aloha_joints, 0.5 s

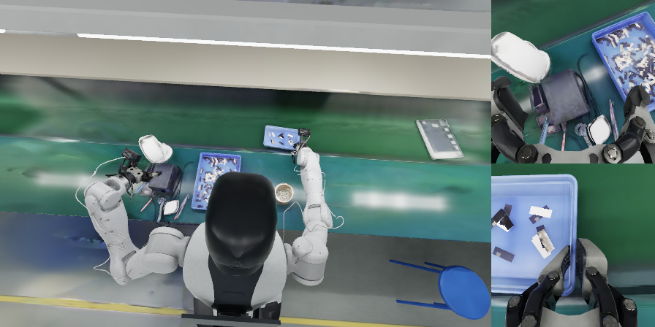R joints -44 -65 64 -56 -51 9 38, 661 -328 27, 74 1 -67, -5 -100 -8, 6. L joints 103 -53 -144 -121 10 -32 -79, 355 438 289, 75 -33 -58, -41 -91 0, 120. Camera 16 -23 1234, 37 2 -93, 7 -100 1
[1.797, -0.920, -2.513, -2.113, 0.178, -0.557, -1.382, 1.00, -0.764, -1.131, 1.122, -0.977, -0.892, 0.150, 0.661, 0.05]

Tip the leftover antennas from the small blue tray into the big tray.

[1.797, -0.920, -2.513, -2.113, 0.178, -0.557, -1.382, 1.00, -0.763, -1.120, 1.141, -1.000, -0.872, 0.143, 0.688, 0.00]
